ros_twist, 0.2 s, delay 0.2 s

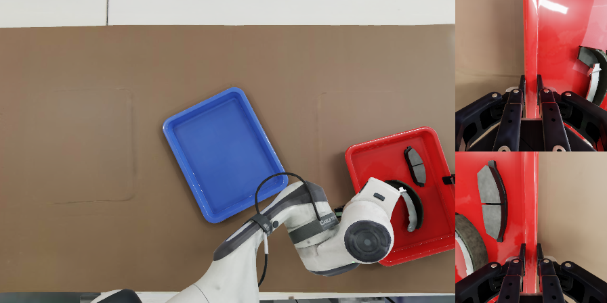R 444 -598 63, -7 33 -94, 23 -91 -34, 15. L 384 -356 61, 11 -39 -91, 22 -89 40, 16. Camera 441 -4 865, 11 1 -99, -1 -100 -1

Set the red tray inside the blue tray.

right_twist: {linear: {x: 0.076, y: 0.264, z: -0.005}, angular: {x: 0.01, y: 0.01, z: 0.12}}
right_gripper: {position: 0.000}
left_twist: {linear: {x: 0.050, y: 0.254, z: -0.004}, angular: {x: -0.01, y: 0.01, z: 0.11}}
left_gripper: {position: 0.000}
